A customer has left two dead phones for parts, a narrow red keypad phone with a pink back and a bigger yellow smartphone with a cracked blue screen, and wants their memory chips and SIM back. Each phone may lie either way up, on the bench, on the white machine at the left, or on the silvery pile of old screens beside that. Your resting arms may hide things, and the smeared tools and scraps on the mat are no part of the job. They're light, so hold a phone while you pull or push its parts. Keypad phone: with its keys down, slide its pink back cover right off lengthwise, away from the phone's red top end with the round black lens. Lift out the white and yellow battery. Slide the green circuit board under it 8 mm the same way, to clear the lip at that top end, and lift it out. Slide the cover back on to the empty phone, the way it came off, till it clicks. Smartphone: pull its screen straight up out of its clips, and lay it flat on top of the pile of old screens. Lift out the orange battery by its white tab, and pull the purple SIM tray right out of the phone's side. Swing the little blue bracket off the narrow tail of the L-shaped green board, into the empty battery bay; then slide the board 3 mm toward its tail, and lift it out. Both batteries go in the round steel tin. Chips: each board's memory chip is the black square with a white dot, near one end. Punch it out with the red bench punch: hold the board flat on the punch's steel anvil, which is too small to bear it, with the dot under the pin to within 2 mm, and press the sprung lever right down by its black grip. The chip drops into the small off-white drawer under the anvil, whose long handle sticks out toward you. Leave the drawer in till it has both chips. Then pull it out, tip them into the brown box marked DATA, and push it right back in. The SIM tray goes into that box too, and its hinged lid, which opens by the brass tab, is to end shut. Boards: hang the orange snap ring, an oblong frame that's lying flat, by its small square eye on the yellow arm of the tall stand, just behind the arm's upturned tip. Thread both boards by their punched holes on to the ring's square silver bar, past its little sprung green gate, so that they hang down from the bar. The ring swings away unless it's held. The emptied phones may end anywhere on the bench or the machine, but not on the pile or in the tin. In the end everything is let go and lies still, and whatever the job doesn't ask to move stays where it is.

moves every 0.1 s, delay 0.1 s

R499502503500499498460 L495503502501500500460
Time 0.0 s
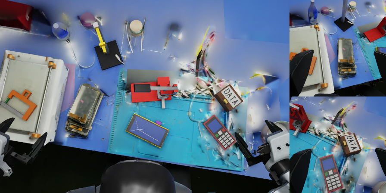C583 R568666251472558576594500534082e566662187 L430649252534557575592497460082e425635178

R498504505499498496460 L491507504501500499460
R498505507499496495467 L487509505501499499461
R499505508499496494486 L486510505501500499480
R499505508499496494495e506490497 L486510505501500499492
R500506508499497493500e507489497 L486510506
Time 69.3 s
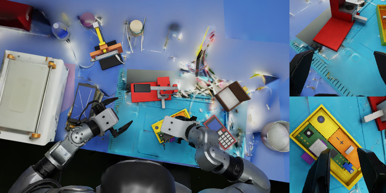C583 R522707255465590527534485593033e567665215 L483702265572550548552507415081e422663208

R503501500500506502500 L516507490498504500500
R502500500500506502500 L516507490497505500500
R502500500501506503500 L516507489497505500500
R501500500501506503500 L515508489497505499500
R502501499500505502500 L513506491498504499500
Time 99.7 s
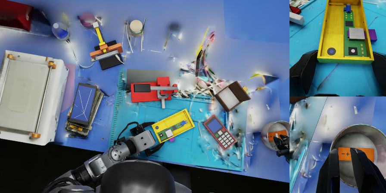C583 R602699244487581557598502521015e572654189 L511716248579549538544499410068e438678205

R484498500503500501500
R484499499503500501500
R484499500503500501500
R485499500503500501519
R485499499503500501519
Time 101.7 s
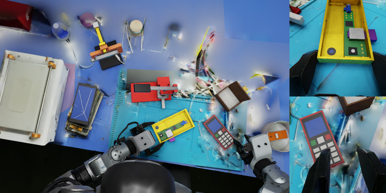C583 R572702243476573564596506528033e559660176 L511716248579549538544499410068e438678205

R483503497
R483503496501500501500
R482503497501500501500
R483502497501500501500
R483502497501499501500
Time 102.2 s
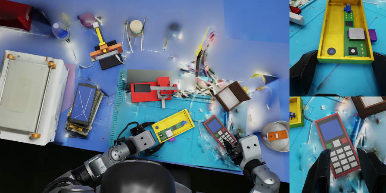C583 R565703243473572565595508530033e556661174 L511716248579549538544499410068e438678205

R483502496501499501500
R483503497
R482502498502499501500
R482502497
R482502497502499501500
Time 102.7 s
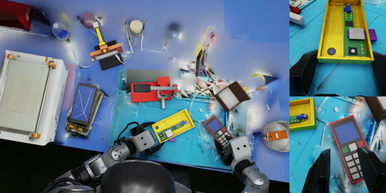C583 R558704243471570565594509532033e553661172 L511716248579549538544499410068e438678205

R482501497
R482502498502499502500
R481502498
R481502498
R481501497501499502500
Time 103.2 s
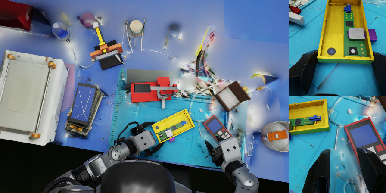C583 R551705242469569566593510534033e549661171 L511716248579549538544499410068e438678205

R481501497
R480501497502499502500
R480501498
R480501498502499502500
R480501498
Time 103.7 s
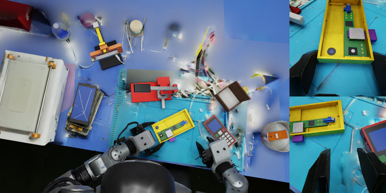C583 R543706241466567566593511536033e546661169 L511716248579549538544499410068e438678205

R480501498502499502500
R480500498502499502500
R479500499502499502500
R480500498502499502500
R481500499502499502500
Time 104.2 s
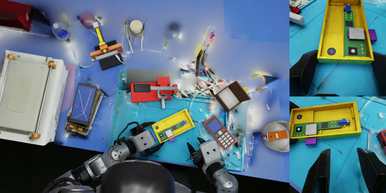C583 R536708241464565566592511539033e543661168 L511716248579549538544499410068e438678205

R485499499
R486500499
R486499498501500502500
R485498499502500503500
R486498499502500503500
